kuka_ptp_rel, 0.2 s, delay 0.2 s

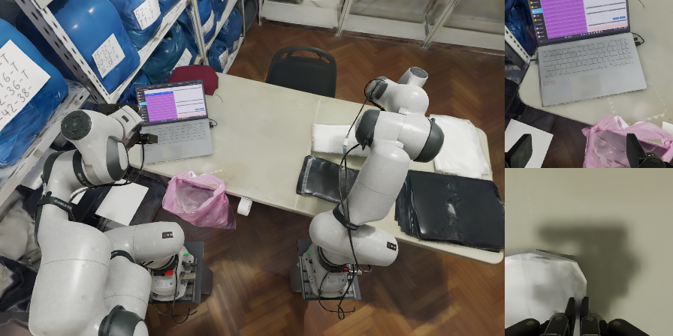R joints -20 38 -12 -94 12 131 -19, 606 -653 101, 3 1 -100, -30 -95 -2, 9. L joints 7 -63 4 -163 -1 128 11, 351 371 383, 47 1 -88, -2 -100 -2, 89. Camera -164 -15 1160, 46 -1 -89, -2 -100 0

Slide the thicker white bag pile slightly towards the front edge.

R: PTP_REL {A1 0.24, A2 0.06, A3 -0.27, A4 0.10, A5 0.04, A6 -0.13, A7 0.20}
R: GRIP(0.2)
